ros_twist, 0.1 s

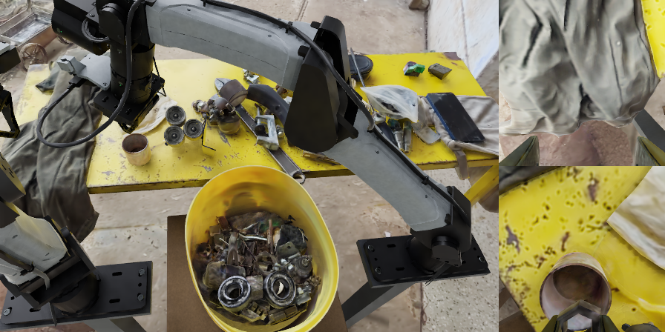R 258 204 97, 11 23 -97, 88 -48 -1, 19. L 214 382 152, 24 -9 -97, -34 -94 0, 47. Camera -174 80 567, 56 -13 -82, -13 -99 6

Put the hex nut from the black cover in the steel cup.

right_twist: {linear: {x: 0.000, y: 0.000, z: 0.000}, angular: {x: 0.00, y: 0.00, z: 0.00}}
right_gripper: {position: 0.000}
left_twist: {linear: {x: 0.000, y: 0.000, z: 0.000}, angular: {x: 0.00, y: 0.00, z: 0.00}}
left_gripper: {position: 0.048}
